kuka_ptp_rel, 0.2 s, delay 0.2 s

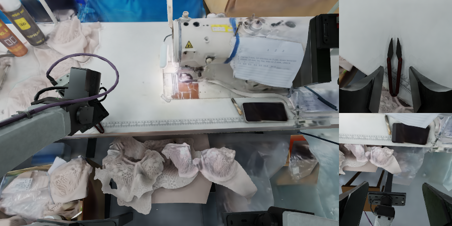R joints -10 86 109 -88 -6 -11, 274 -289 298, 45 2 -89, 3 -100 -1, 87. L joints -10 92 47 -19 -26 -42, 334 246 28, 48 37 -80, 62 -78 1, 41. Camera 79 14 575, 43 -4 -90, -5 -100 2

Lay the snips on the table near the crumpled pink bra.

L: PTP_REL {A1 -0.01, A2 0.46, A3 -0.32, A4 0.70, A5 0.00, A6 -0.01}
L: GRIP(40.1)
